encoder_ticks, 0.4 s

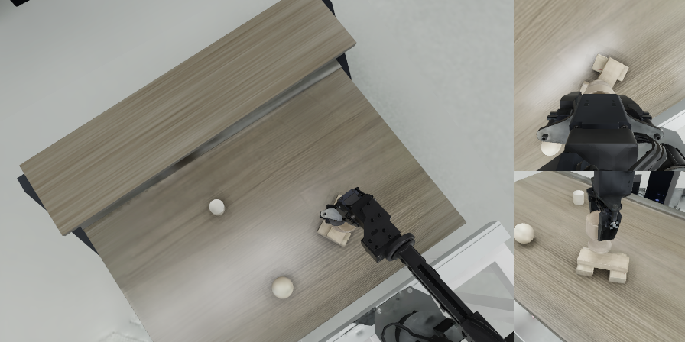R joints 2 -4 28 -2 67 40, 259 11 95, -2 -2 -100, -59 -80 3, 47. Camera 284 185 934, 16 -10 -98, -53 -85 0
2074,1998,2363,2027,2809,2502,47

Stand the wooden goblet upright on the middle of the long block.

2043,1993,2389,2028,2781,2497,41
